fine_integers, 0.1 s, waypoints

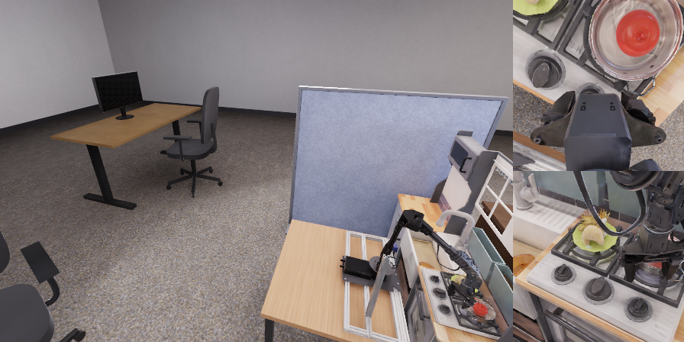R 277 -83 72, 2 0 -100, 57 -82 1, 52. Camera -249 -997 997, -31 84 -46, 94 34 0
27680,-8295,7194,29943,9391,279,5245

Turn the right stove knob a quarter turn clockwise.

25338,-8862,3902,29938,9495,258,5182
